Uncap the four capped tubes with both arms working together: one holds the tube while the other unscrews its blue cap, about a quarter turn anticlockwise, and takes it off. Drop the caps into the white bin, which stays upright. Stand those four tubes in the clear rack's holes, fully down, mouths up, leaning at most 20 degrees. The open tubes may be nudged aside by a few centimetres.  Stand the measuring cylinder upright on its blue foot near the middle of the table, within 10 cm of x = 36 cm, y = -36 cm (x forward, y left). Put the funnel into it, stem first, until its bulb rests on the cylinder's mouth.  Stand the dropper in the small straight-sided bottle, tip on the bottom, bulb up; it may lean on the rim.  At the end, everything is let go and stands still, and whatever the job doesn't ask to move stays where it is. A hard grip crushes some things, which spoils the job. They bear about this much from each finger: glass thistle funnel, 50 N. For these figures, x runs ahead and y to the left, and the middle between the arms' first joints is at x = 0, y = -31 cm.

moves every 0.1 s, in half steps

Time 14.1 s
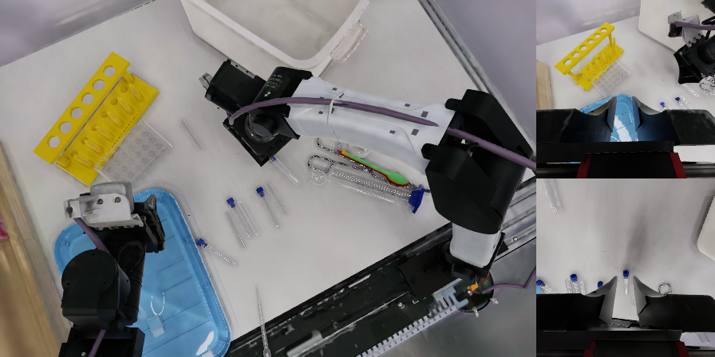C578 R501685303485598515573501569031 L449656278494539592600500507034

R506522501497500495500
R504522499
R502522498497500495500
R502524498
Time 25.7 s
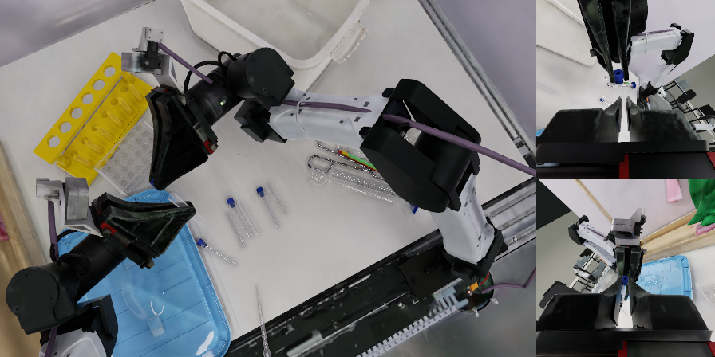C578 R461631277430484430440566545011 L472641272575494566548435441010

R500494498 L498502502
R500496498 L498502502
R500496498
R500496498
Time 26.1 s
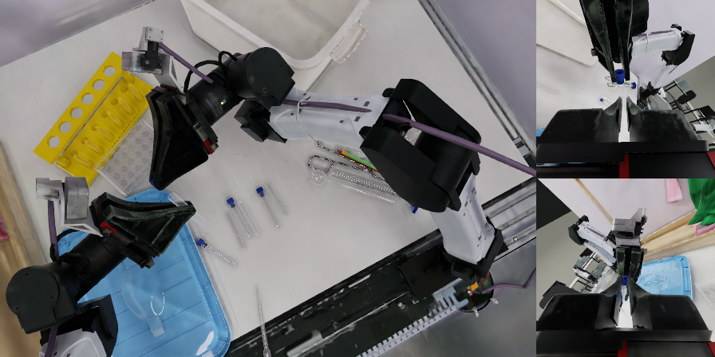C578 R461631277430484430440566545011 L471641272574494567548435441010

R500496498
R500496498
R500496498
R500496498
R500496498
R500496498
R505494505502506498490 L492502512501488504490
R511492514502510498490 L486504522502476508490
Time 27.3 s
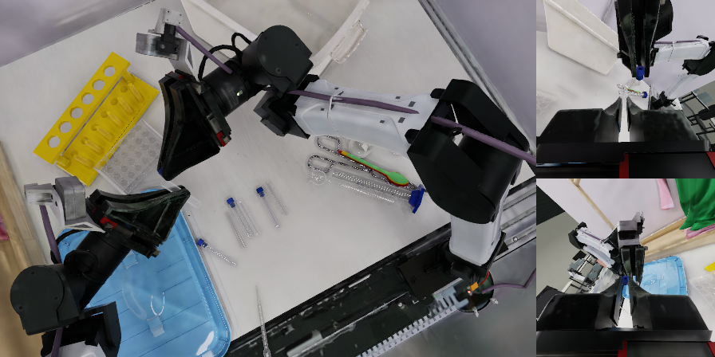C578 R466625280424487436445564553011 L468640279558497581564441451010

R524520558502540481490 L460532548497440521490
R526526562504540481490 L456534549497438521490
R530530567505542478490 L454526550499438523490
R534534568505542476490 L452518550501438524490
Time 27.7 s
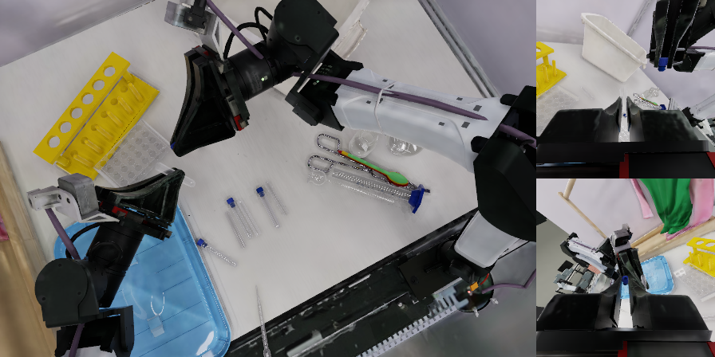C578 R470621288413493451458564565011 L465642286535501594580448471010

R539536571506542474490 L450508550503438524490
R543540570508540473490 L448496553505438523490
R548544573510538471490 L447488557507438523490
R550548577512538471490 L445492558505436523490
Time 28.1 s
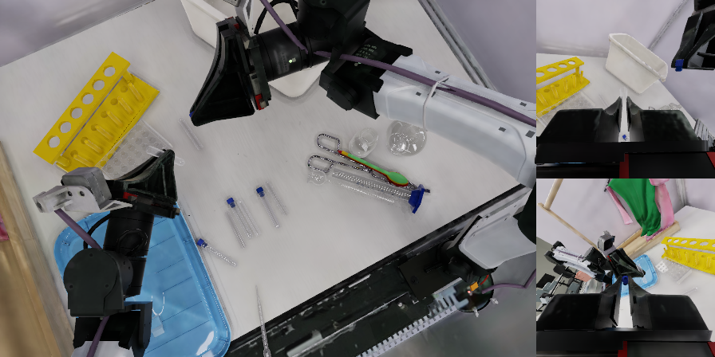C578 R477620298405503468477562575011 L460641293509501600590457492010

R555548580514534470490 L445498556505436521490
R558542581516532470490 L447496553505436521490
R558536583520528469490 L446490551507436521490
R560532581520526469490 L448482549511436520490
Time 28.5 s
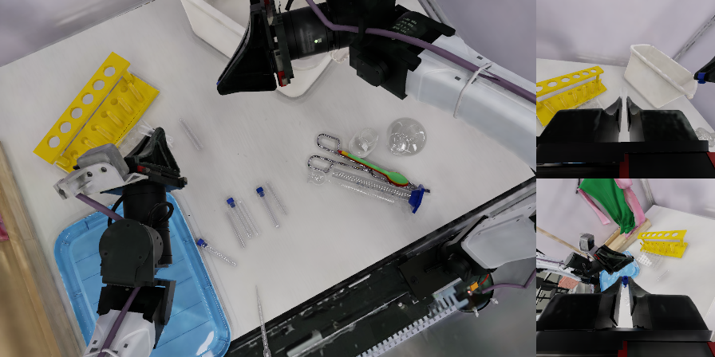C578 R485623311402517486498558582011 L455641301482501598593467518010

R545530555515516476490 L458482532511452514490
R547536553513512475490 L458496524507454515490
R551540554514510472490 L457510518506452515490
R542532548511508477490 L469508517505462513490
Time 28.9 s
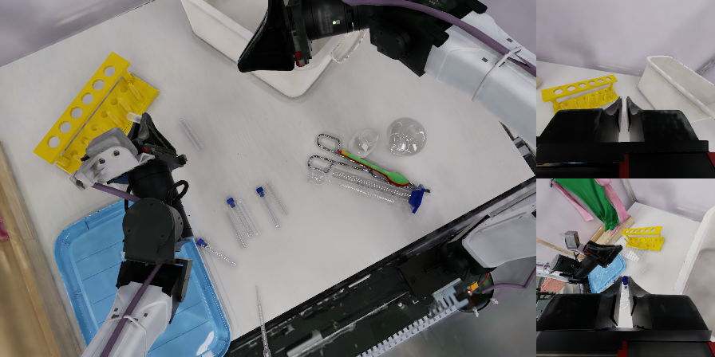C578 R492623319404528496511550586011 L450642305460498592589474538010

R546544557510508473490 L474524514504460516490
R546564559507506468490 L473530508502458516490
R536564551504504470490 L477522509505464513490
R544572556503502467490 L482536500501470512490
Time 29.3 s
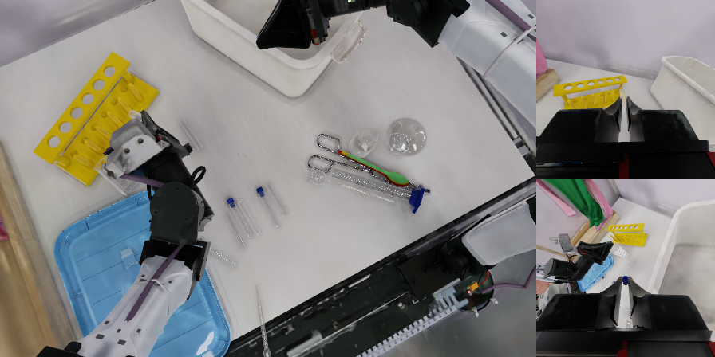C578 R498625328408538504520542589011 L448647307445496584583481553010

R547578555502500463490 L484540491498474511490
R539568546501498469490 L490532492500482508490
R544576547498498466490 L497546497494490508490
R544580541496498464490 L500550498491494506490
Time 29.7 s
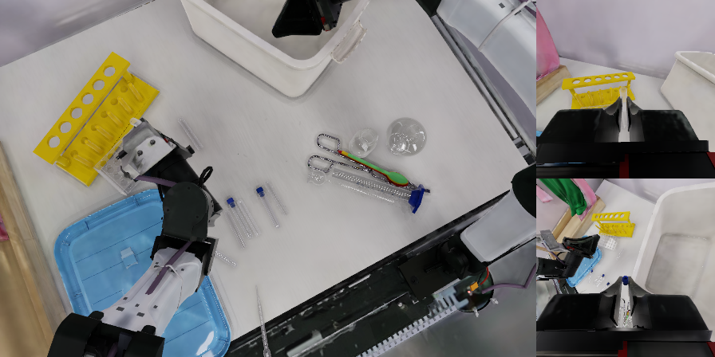C578 R503630335414550507527535590011 L446653306438496579578487561010

R537572537495496468490 L500548502493498506490
R536574533493496471490 L502550502493500504490
R534570525492496473490 L503544503493502504490
R530564522490496476490 L504538501495502503490
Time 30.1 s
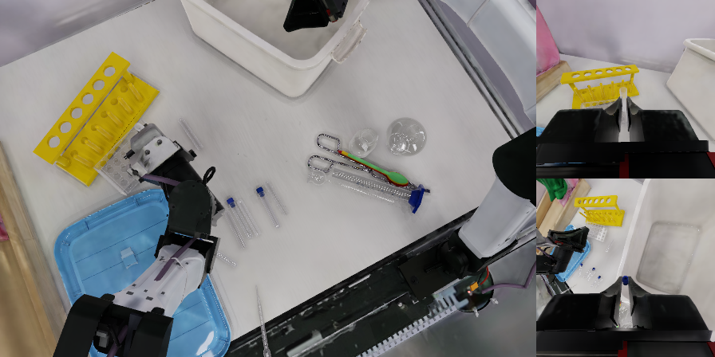C578 R508635341421561507531530590011 L445659306438499578578491562010

R525558519491496479490 L504534501
R522554515490496482490 L504534501495502503490
R519552512490498484490 L504530501
R517548512491498486490 L504528501496502501490
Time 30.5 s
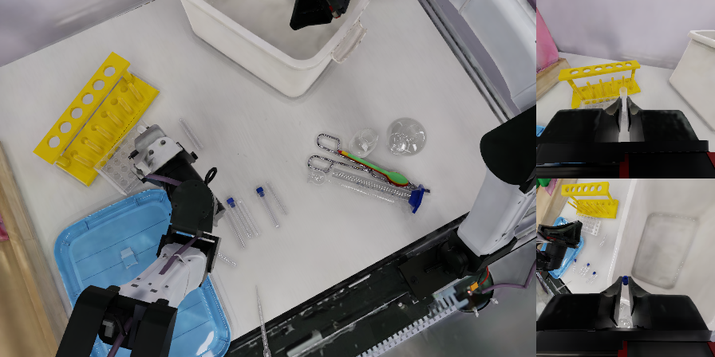C578 R510638343425566506533528590011 L445662306438500578578494562010

R517548511491498486490 L504530501496502501490
R512542509491498490490 L504526501
R510540508490498492490 L504528501496502501490
R507536505490498494490 L504526501
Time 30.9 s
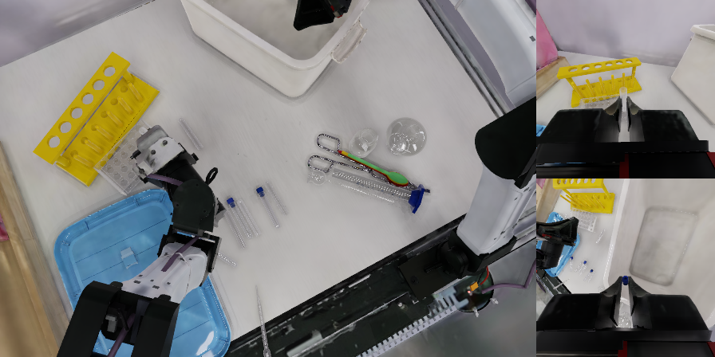C578 R512640344428569506534527590011 L445664306438501578578495562010

R505534503491498496490 L504524501
R503534503491498496490 L504520501
R503532503491498498490 L504516501
R503530503491498498490 L504514501
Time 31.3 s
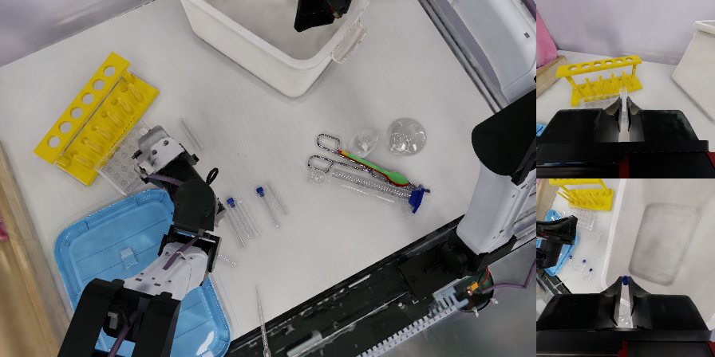C578 R512643345429571505534528590011 L445666306438502578578496562010

R500518502494498499490 L504512501
R499504496 L504512501
R495494495 L504512501
R495490495 L504506501
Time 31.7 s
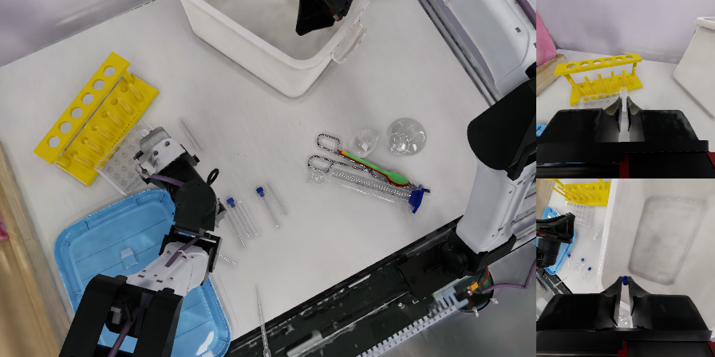C578 R513645345431572503535530589011 L446667306438502578578496562010

R495490497
R495490497
R495492497
R497496497
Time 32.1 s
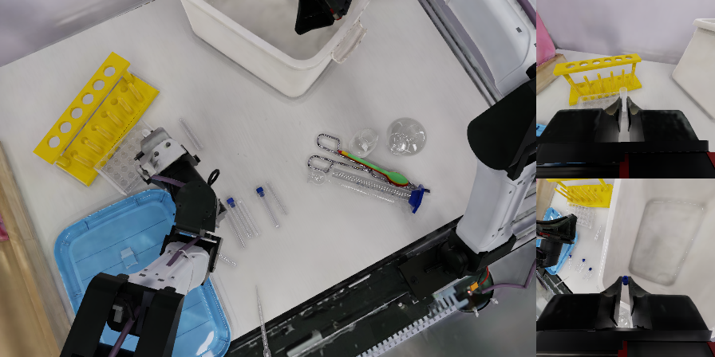C578 R513645345430571503534530589011 L446667306438501578578495562010

R497498497
hold
hold
R500498498500500500514 L500504500496500501490
R500498498500500500511 L500508498
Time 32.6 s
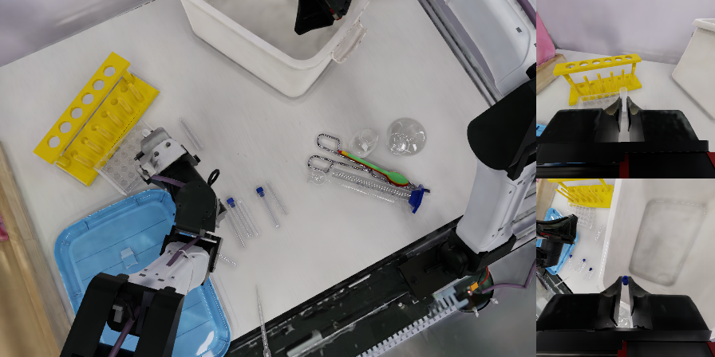C578 R513644345429571502533530589017 L446667306438501578578495562010

R495478477501508494510 L500510498
R492460455503514485500 L502514498
R494456454502516483500 L502514498494500501490
R492458436503520479500 L502516498495500503490
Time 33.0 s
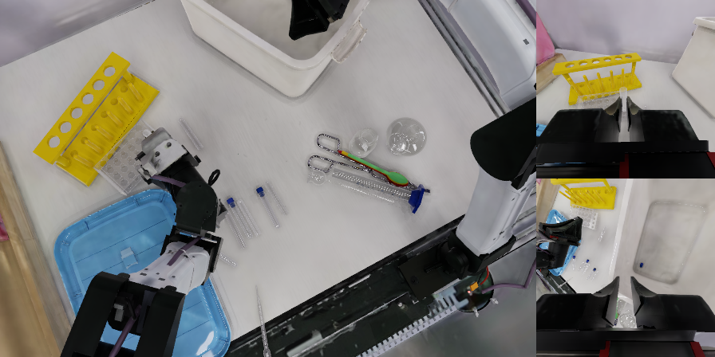C578 R510639340431572505536528589022 L446668306438501578578496562010

R494472430500526473500 L499514496
R498486427499532469500 L499516496494500501490
R496506421499536467500 L499512496
R496524421498538466500 L499512496
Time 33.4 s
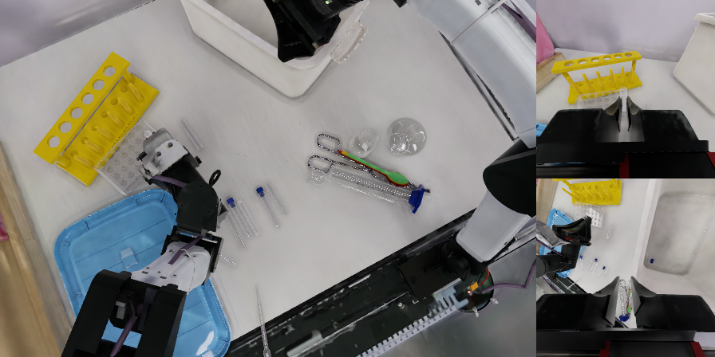C578 R506635326440579510545524586022 L446669306438502578578496562010

R498534429500540465500 L499514496
R495544442503540467500 L499516496494500501490
R494554448505542468500 L499518496494500501490
R495558452505542470500 L499516496494500501490
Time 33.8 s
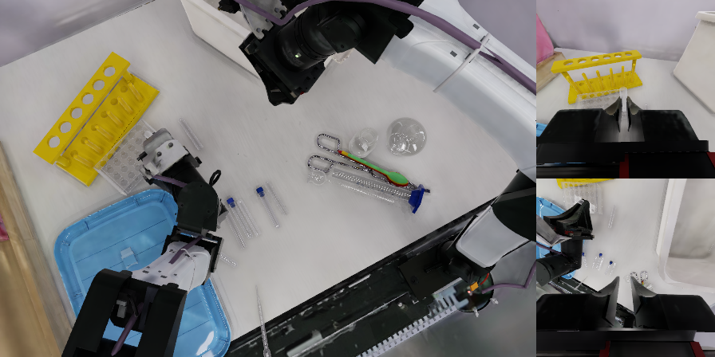C578 R503641312454588513557518580022 L446669306438502578578497562010

R493560459508542473500 L500520498494500501490
R491554469511540477500 L500520498495500503490
R495548479512538481500 L500520498494500501490
R498538490513534485500 L500514498
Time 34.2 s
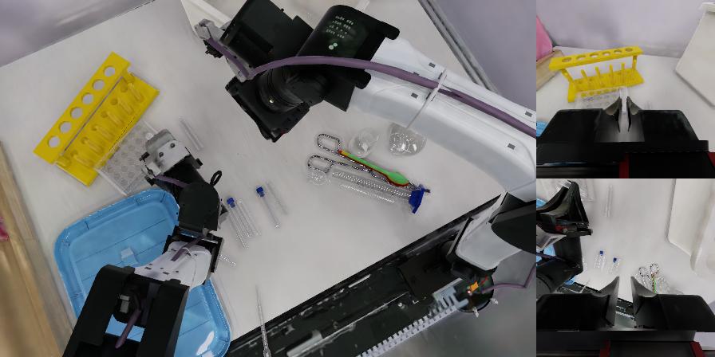C578 R501649303465592516566512574022 L446672306438504578578498562010

R500536498511530487500 L500510500
R500534502511526487500 L500510500496500501490
R501534504511524487500 L500512500
R501536504509520488500 L500510502
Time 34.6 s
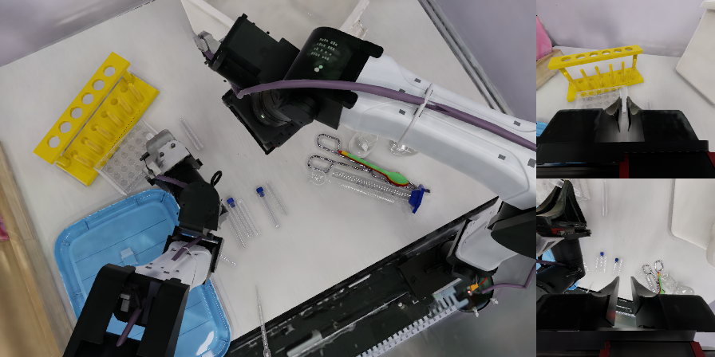C578 R500651299470593520573509568022 L446672306438504578578499562010

R501538506509518488500 L500510502
R502536510509516488500 L500510502
R503534514509514488500 L498512502496500501490
R506530515508512490500 L499514504
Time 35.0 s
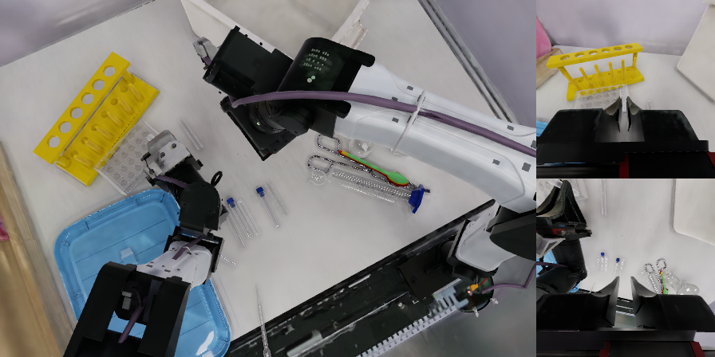C578 R500652297473594521576507565022 L446673306438504579579500562010

R506528519508510490500 L499516504496500501490
R506526519508508490500 L499518504
R506526519508508490500 L499514504
R506524517508506492500 L499508504
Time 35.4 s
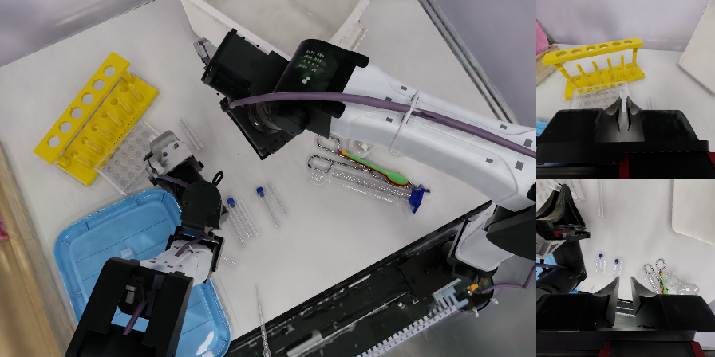C578 R500654299475594523577505563022 L446676306439506579579501561010

R505518511507506494500 L499500504
R504506507505502497500 L499498504
R499498504 L498498502
R498496500
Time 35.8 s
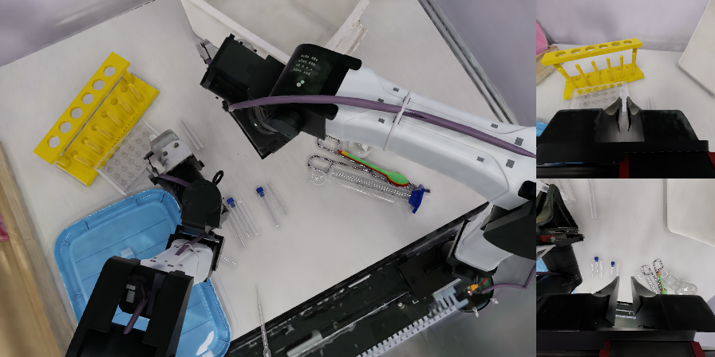C578 R501656300478594526578501562022 L446676306439505579579501561010

R498496498
R498496498
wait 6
L498500500498498500524
L498500500498498500524
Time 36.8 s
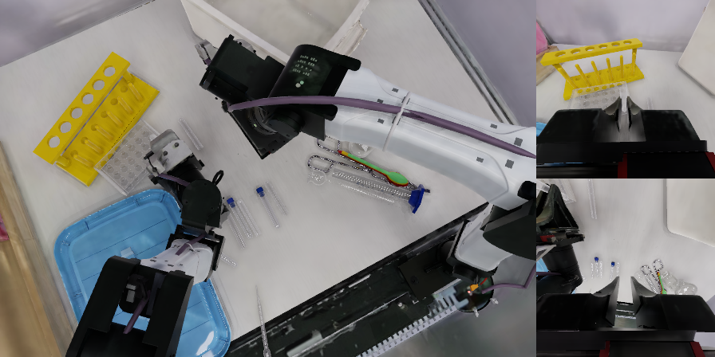C578 R501656300478594526578501562022 L447676307439505579579501561021

L498500500498500500521
L498504498
L497504497
L499504496
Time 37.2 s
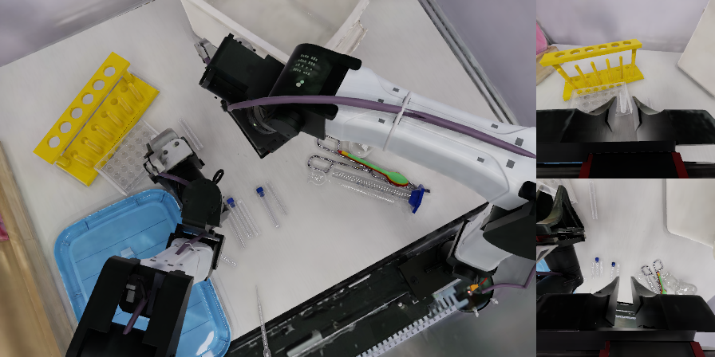C578 R500656300477594527578501562022 L447676307439505579579501561033

L499502496
hold
hold
L509480486500504498500
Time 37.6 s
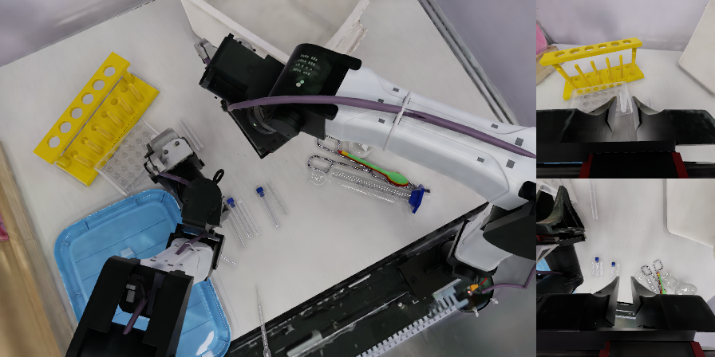C578 R500656300477594527578501562022 L447676307439506579579502561033

L519460475499510494500
L523446466499524488500
L531430466503536479500
R497526486499508494500 L534434468504546472500
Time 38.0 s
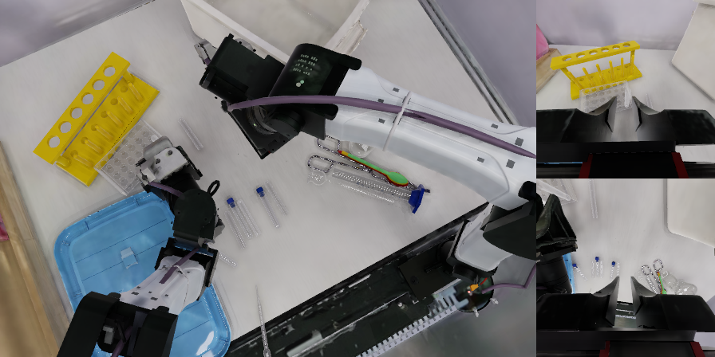C578 R500656300478594526578501562022 L449669301446510584584498554033

R492550473499514488500 L534450468502550471500
R489574460499522480500 L529468467498548472500
R491588453502526475500 L525476468496546474500
R500582463504528474500 L527482473497540478500
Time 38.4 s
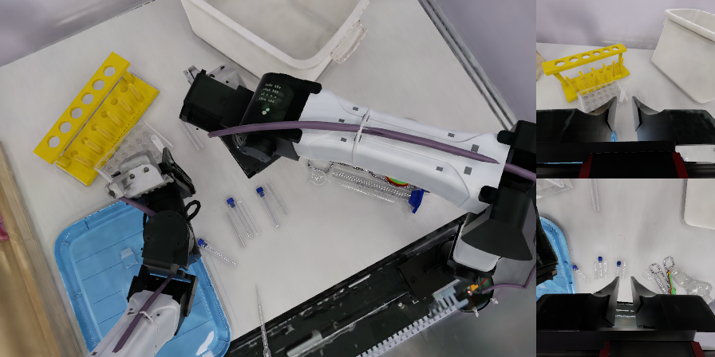C578 R496665293485596525580497559022 L451662296466515593592487536033

R507580468506532474500 L528480469497542478500
R509582469506534474500 L527478465497544476500
R511568477507530478500 L523480468497538480500
R514562489508526480500 L527472465499542478500
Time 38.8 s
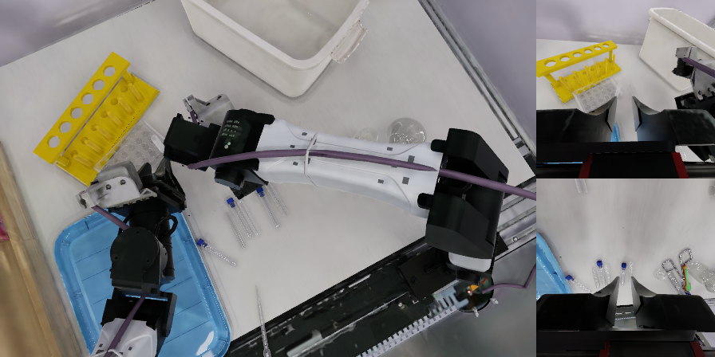C578 R495677286499597525585488551022 L452659292483518597595478521033

R514552499508522482500 L532474462497546476500
R514532507509518488500 L532474452496552474500
R512520509508512490500 L534466449496554472500
R512504509509510494500 L539468446495556470500
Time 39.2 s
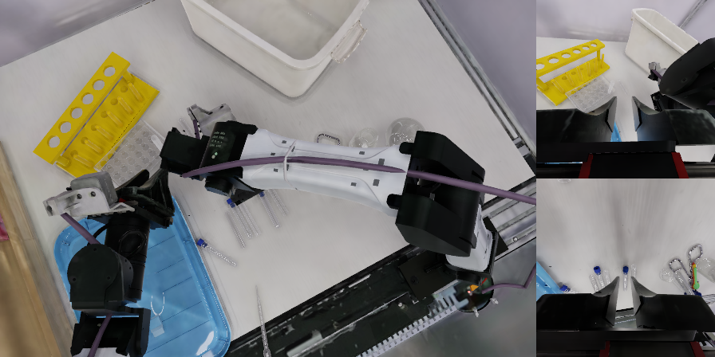C578 R496682285505597525587484546022 L453654288501519598595468506033

R511496512509508496500 L544472443495560470500
R510496510507506496500 L546474440493560471500
R511496512507506496500 L548472440495562470500
R510498508507504496500 L550468439495562470500
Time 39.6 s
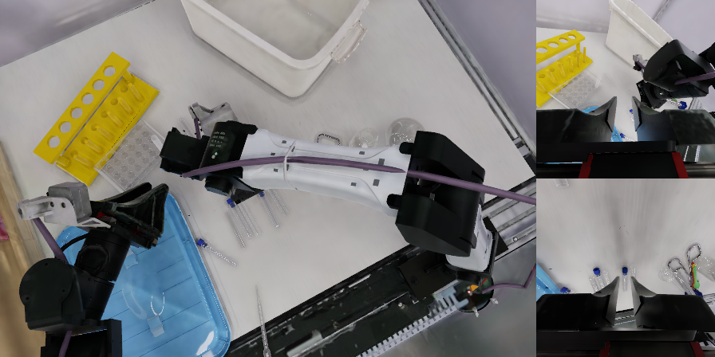C578 R496682286506596527588482544022 L456649280528520594587454483033

R507498505505502497500 L548458440497562470500
R505498503 L544448441499560469500
R504498501 L541440447504558472500
L536444459505548478500
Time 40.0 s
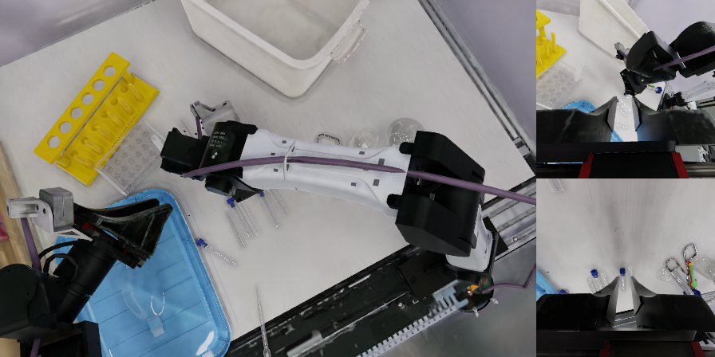C578 R497682287508595529588480543022 L460645273551516584574441467033

L532450462506542482500
L527456465505536485500
L520462469503532487500
L515464474504528489500
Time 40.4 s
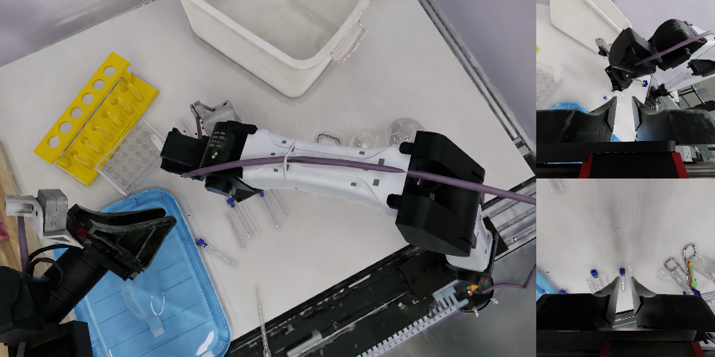C578 R497682287508595529588480543022 L463642269563512577564436457033

L512468481504524491500
L510474481502522491500
L509476484502520491500
L507474484505520493500
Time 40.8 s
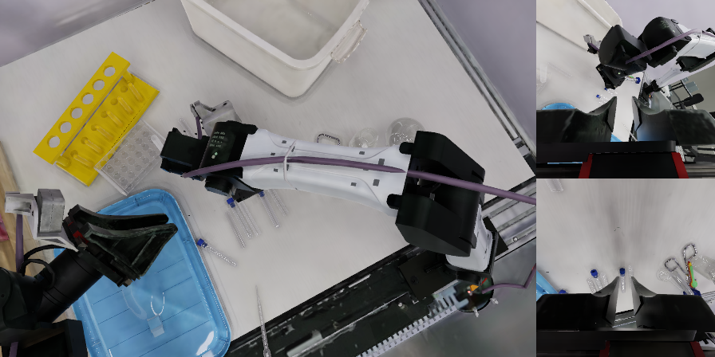C578 R497682287508595529588480543022 L465639266570509570556432452033

L505474487505518495500
L502476491507514496500
L501478496508510500500
L500482500508506500500
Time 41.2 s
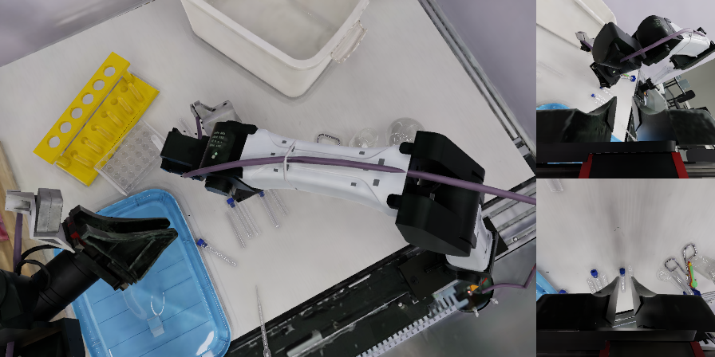C578 R497682287508595529588480543022 L465638265574507567552430450033

L498484500509504502500
L498486502509504502500
L498486500507504503500
L498488502507504503500
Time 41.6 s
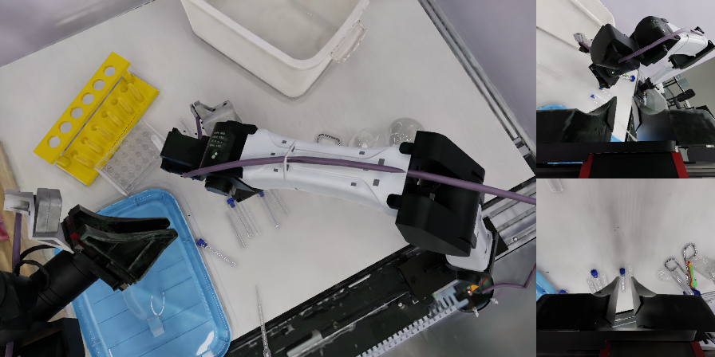C578 R497682287508595529588480543022 L465637265575506566551431449033

L497492503
L498496500
hold
hold
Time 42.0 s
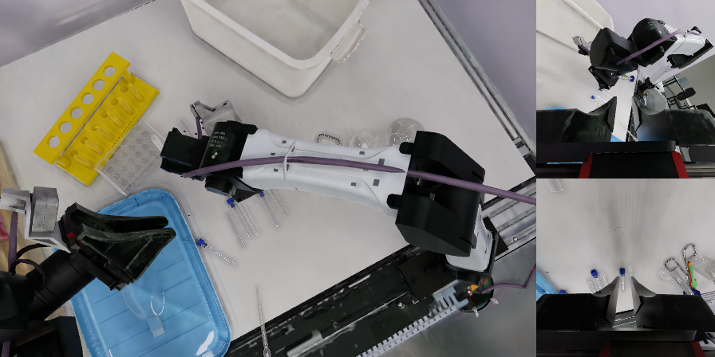C578 R497682287508595529588480543022 L465636265575505566551432447033

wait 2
R502510498497500497500
R503520493497500495500
R503526493496498493500
R502528491496498493500
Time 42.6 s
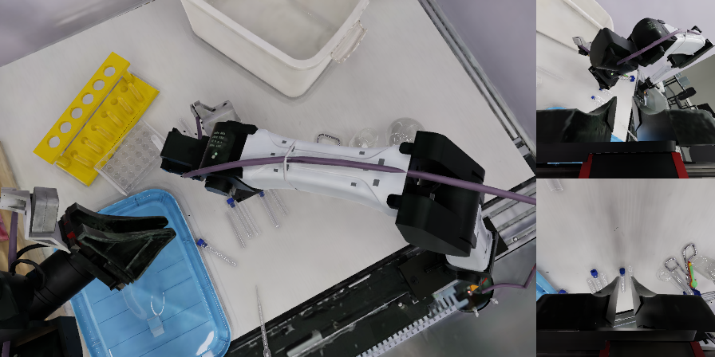C578 R497682287508595529588480543022 L465636265575505566551433447033

R503534493496498491500
R503540493496498491500
R503538495496500491500
R501538496496500491500
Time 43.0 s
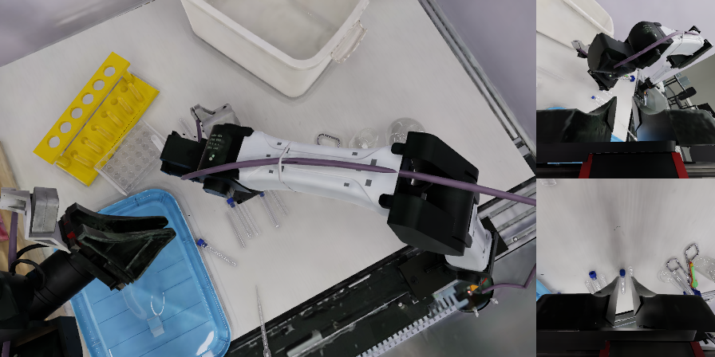C578 R497684286510595528588478543022 L465636265575505566551433447033

R501538496496500491500
R499536496496500491500
R497528497497500495500
R495520497
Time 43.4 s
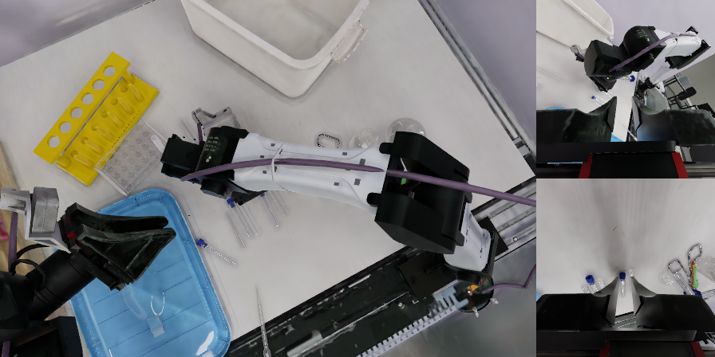C578 R498687286513595527587476543022 L465636265575505566551433447033

R493514497
R493514497
R493514497
R493514497
R494512499
R496506499
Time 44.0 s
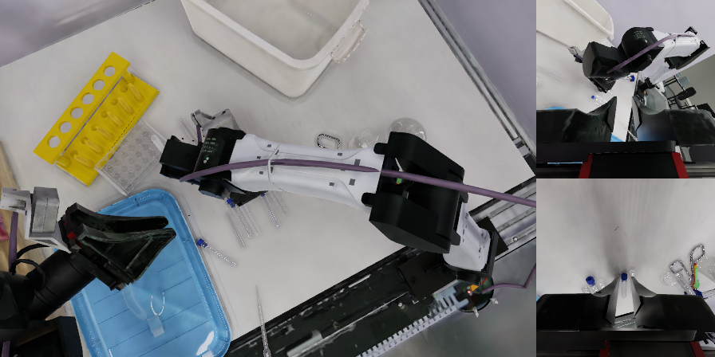C578 R498688286513596526587476544022 L465636265575505565551432447033

R498504500
R500504500
R500504500
R500504502
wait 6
R498502502
R499502506
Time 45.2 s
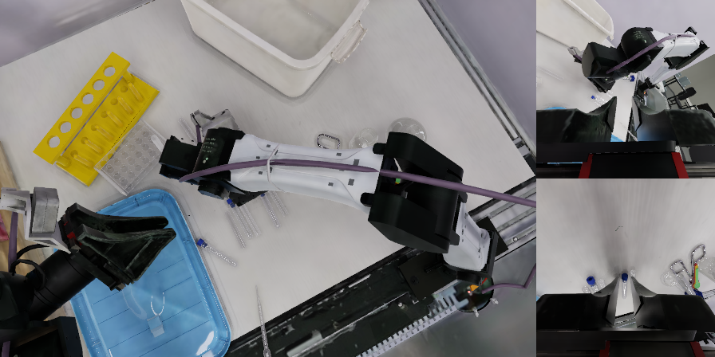C578 R498688286513596526587476544022 L465636265575505566551433447033

R499502506
R499502504
R501496504
R501496504
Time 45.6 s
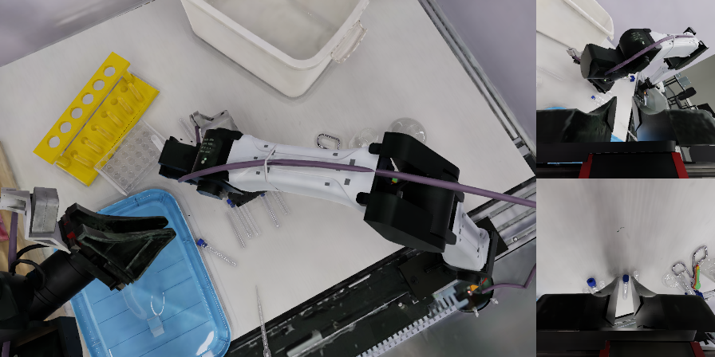C578 R497689286514596526586476544022 L465636265575505566551433447033

R501496504
R500496502
R500496502
R500496502
R501496504
R500496502
R500496502
R500496502
R500496502
R500496502502502500478 L498498502
R500496502502502500478 L495498503500500498500
R500496502502502500487 L493496504
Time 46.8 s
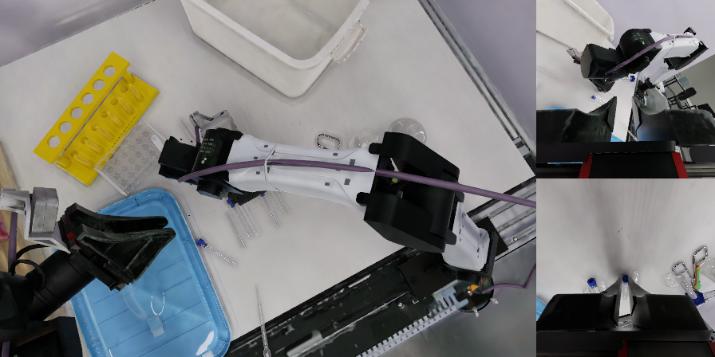C578 R497689286513596526586476544011 L465636265575505566551432447033

R502496502502500500490 L491494506499498496500
R500468502503498503490 L491492506
R498442502506496507490 L491490506499500496500
R485414499512488516490 L489490507
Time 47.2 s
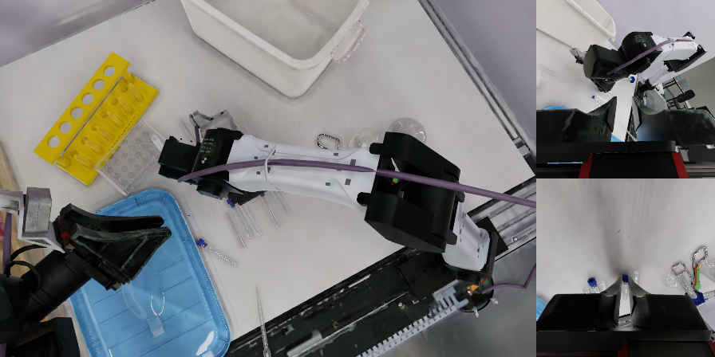C578 R497688286513596526587477544011 L463635265574505567551431449033

R470390496518482525490 L491490506501502496500
R464386496520478526490 L493492506
R457388491521476528490 L493494504
R451398491522474526490 L494492501499504496500
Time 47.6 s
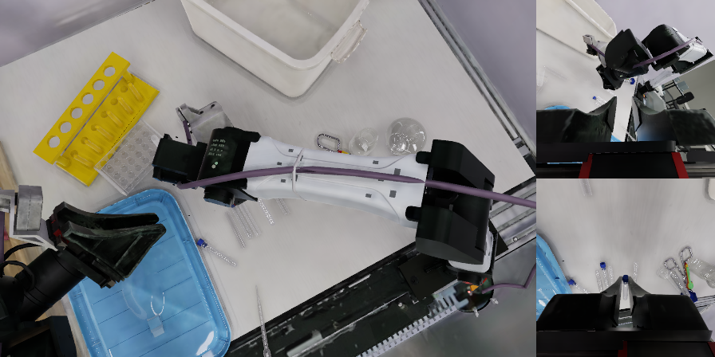C578 R493675285499594533585483549011 L462634266573504568551430450033

R451408493522476526490 L494492501
R443402495523476530490 L494492501501504496500
R439396493524476533490 L494492501501504496500
R436394496524478533490 L495492503501504496500
